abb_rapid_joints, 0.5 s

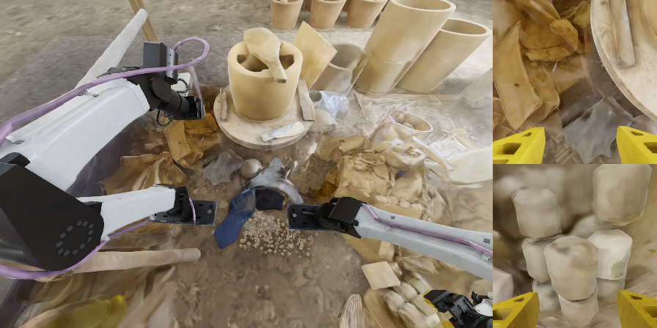R joints -126 132 82 -40 0 -63, -235 -545 113, 1 1 -100, -89 -45 -1, 54. L joints -5 65 51 -42 -5 -7, 293 212 350, 57 3 -82, 6 -100 1, 50. Camera -97 -8 737, 46 5 -89, 5 -100 -3
T_ROB_R: MoveAbsJ [-126.2,132.4,82.2,-40.5,0.1,-62.8], vmax, fine, tool0;
T_ROB_R: g_MoveTo 53.6;
T_ROB_L: MoveAbsJ [-5.3,64.7,51.2,-42.3,-4.5,-7.2], vmax, fine, tool0;
T_ROB_L: g_MoveTo 49.9;

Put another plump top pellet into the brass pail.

T_ROB_R: MoveAbsJ [-125.5,135.1,80.6,-36.4,0.5,-62.6], vmax, fine, tool0;
T_ROB_R: g_MoveTo 54.4;
T_ROB_L: g_MoveTo 50.3;
